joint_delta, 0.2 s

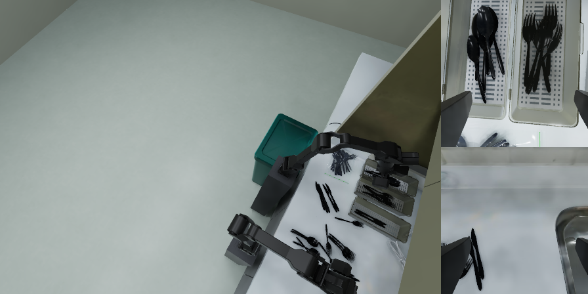R joints -1 70 75 -44 0 0, 353 -229 282, 78 -1 -63, -1 -100 0, 85. L joints 20 101 93 -57 1 15, 398 366 169, 40 13 -91, 11 -99 -10, 82. Camera -63 -363 1263, -23 37 -90, 85 52 0

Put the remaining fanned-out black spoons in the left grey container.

L519428436533579508502
